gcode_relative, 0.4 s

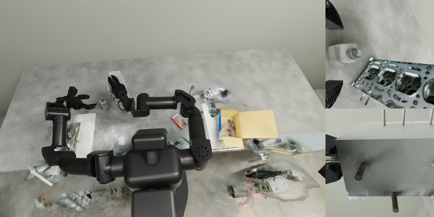R 570 240 393, 89 46 -4, -46 89 -1, 7. L 539 432 187, 47 -57 -67, -77 -64 0, 86. Camera -176 -46 1277, 48 -3 -88, -9 -100 -2

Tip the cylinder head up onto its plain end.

T1 G91 G1 X-0.3 Y0.7 Z0.1 A-0.5 B-0.3 C0.2 S22.0
T2 G91 G1 X0.0 Y0.0 Z0.0 A0.0 B0.0 C0.0 S87.0
